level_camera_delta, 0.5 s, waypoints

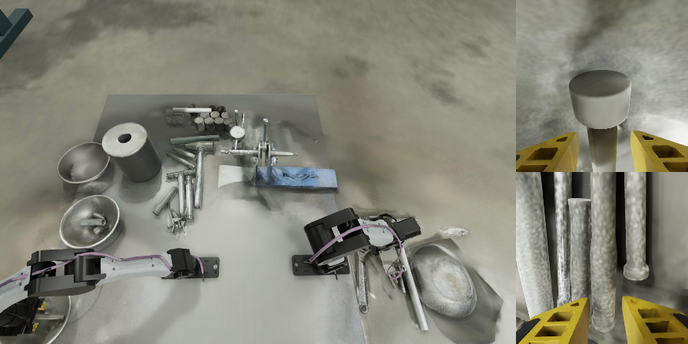R 477 943 260, 39 92 7, -90 40 -17, 24. L -665 938 38, -8 100 0, 2 0 100, 35. Camera 969, 2 85 52, 100 -2 0

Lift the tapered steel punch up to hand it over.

R506510502500500500499 L499500499500500500500
